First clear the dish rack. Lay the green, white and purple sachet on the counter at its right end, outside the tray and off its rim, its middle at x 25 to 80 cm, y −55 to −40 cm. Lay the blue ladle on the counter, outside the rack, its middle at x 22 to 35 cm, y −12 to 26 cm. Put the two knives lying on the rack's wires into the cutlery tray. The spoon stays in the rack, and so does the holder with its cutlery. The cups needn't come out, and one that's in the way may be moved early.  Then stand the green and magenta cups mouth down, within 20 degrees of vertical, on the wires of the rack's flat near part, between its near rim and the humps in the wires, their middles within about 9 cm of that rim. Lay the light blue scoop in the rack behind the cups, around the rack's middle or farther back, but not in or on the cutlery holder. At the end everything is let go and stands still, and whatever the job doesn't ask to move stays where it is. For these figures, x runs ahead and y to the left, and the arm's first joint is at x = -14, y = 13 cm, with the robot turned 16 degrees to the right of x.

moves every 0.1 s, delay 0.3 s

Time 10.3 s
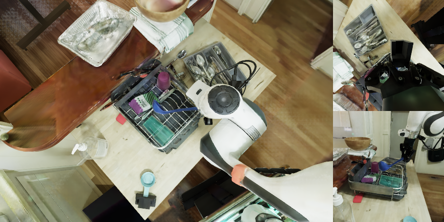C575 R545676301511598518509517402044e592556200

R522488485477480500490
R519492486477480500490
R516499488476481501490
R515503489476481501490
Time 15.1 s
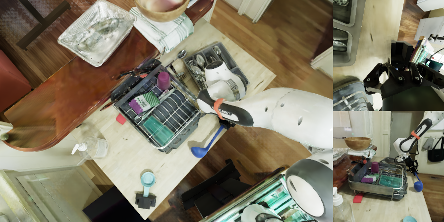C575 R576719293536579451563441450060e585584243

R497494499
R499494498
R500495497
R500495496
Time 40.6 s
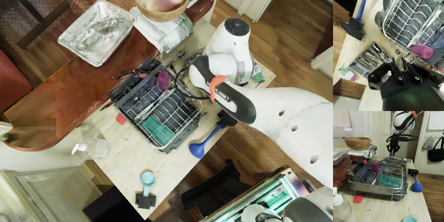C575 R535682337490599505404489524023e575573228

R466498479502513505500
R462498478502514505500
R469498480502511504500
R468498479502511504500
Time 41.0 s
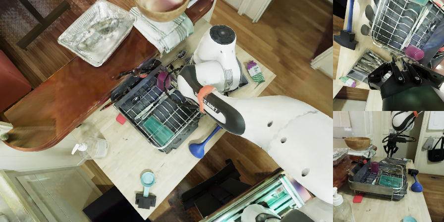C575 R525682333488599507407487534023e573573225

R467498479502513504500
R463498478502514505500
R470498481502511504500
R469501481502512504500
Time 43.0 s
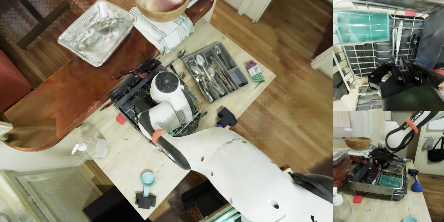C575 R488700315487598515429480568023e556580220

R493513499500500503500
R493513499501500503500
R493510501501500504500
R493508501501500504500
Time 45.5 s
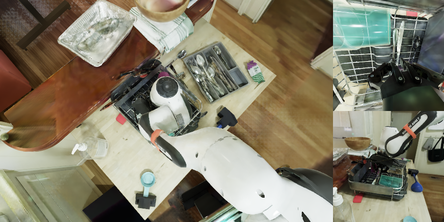C575 R486707315484597515430478567023e554584222

R501513500
R501512500
R501510501
R501510501
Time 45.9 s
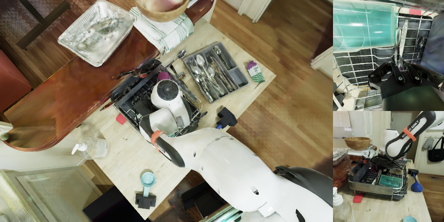C575 R487711314484598515430478567023e553585223

R501511501
R501511501
R501509502
R501507502
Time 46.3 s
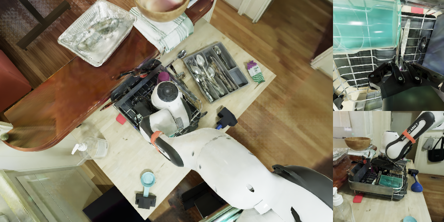C575 R487713314484598515430478567023e552586223

R500504502
R500503502
R499502502
R500502502
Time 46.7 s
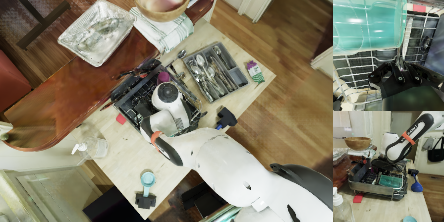C575 R487715314484598515430478567023e552587224

R500502502
R500502502
R499502501
hold
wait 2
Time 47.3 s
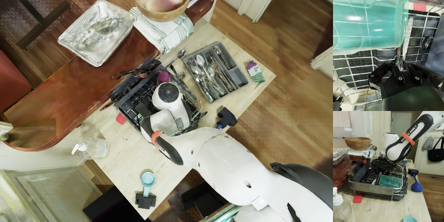C575 R488715314484598515430478567023e552587224

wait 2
R499499501500501500478
R499499501500501500478
R500500500500501500481
R503502498499501499490
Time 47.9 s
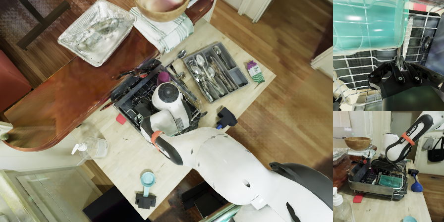C575 R487715314484597516430478567019e552587224

R503502498499501499490
R503502498499501499490
R503501498
R503501498
R503501498
R503501498
R503501498
R503501498
R503501498
R502502498
R502502498
R502502498
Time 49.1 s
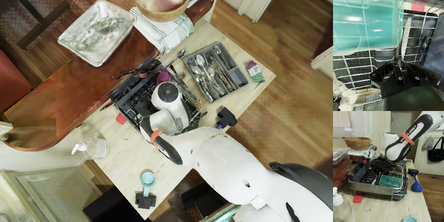C575 R487715315483597516430477568011e552587224

R502502498
R502502498
R502502498
R502502498
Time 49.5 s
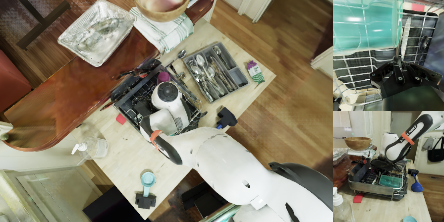C575 R487715315484597516430477568011e552587224

R502502498
R502502498
R502502498
R502488498
R501473498
R504455497500499500490
R506439497500497500490
R512422499502495501490
R519412499503493501490
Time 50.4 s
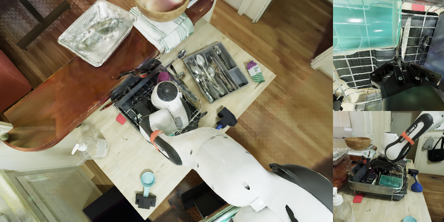C575 R488713314486598514431480569011e553585223

R515430498503494502490
R521445502503489501490
R528459510503484500490
R527470514503482500490
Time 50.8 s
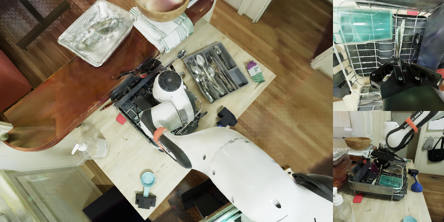C575 R492695314486598512430482569011e558578219

R531475521504480500490
R533478526504478500490
R533480528504477500490
R533481530503476500490
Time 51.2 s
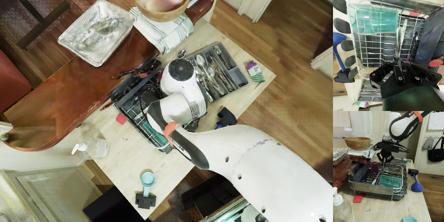C575 R500689316487599510424484562011e563573218

R531480532503476500490
R528480534503476500490
R527481537504476500490
R527483539504475500490
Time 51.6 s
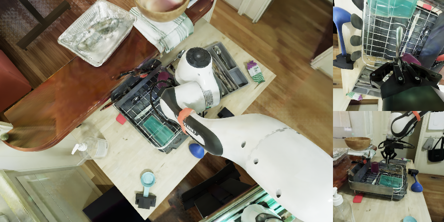C575 R515689323489599506412488547011e568573222

R527486540504476500490
R528489542504475499490
R529492543504475499490
R527493543505476499490
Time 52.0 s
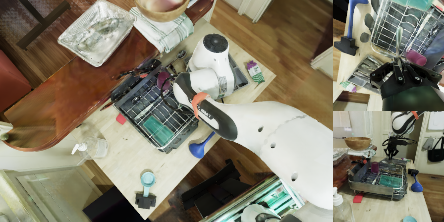C575 R526687330490599503405490530011e572574226

R528496543505476499490
R529498543505477499490
R529499542504477499490
R530501543504477499490
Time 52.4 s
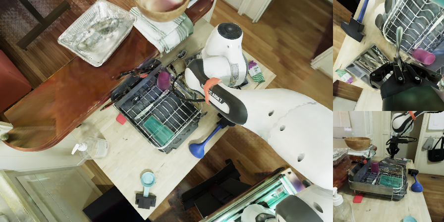C575 R538688337492600500401492512011e574576231

R530503543504477499490
R531505543505478499490
R521502537505482500490
R521503536505482500490
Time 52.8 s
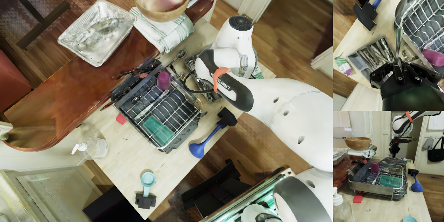C575 R550691344495600498400495495011e577580236

R522505537505481500490
R526507539505479500490
R520504535505483500490
R522506536504482500490
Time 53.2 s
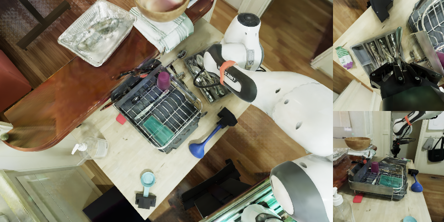C575 R559696350497600497402496482011e579585242

R523508537504481499490
R527511539505479499490
R519507535505482500490
R515514533505485501490
